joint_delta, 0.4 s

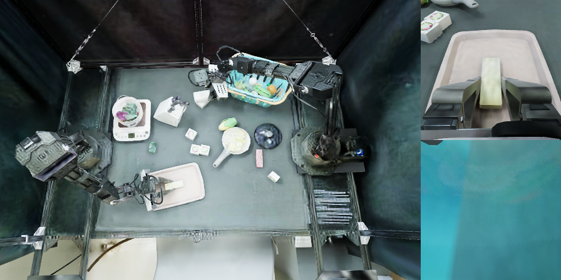R joints -40 24 6 33 45 -74, 248 -28 53, -11 47 -88, -97 -25 -1, 37. L joints -48 21 53 -72 -56 20, -133 119 19, 22 -86 -46, -97 -23 -3, 24. Camera -271 -30 1015, 31 -1 -95, -1 -100 0

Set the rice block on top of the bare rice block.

R499508511506489493463 L500507500506497493476
